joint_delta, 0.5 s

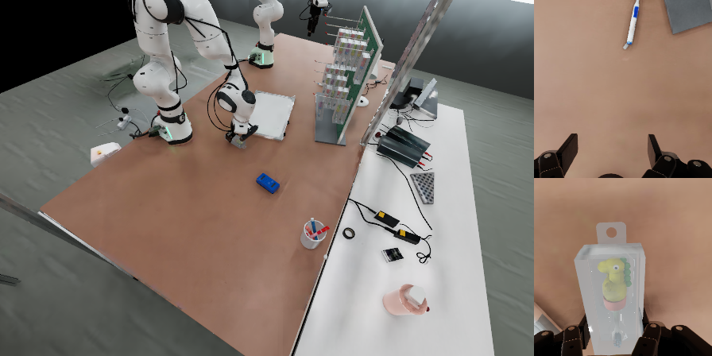R joints 10 12 9 -155 16 147 14, 277 -400 15, -36 5 -93, -15 -99 0, 53. L joints -19 -37 12 -149 9 113 -14, 354 500 317, 0 0 -100, 1 -100 0, 76. Camera 851 -1152 876, -24 55 -80, 88 47 6

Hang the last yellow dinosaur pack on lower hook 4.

R498490500497502496503452 L500500500500500500500501
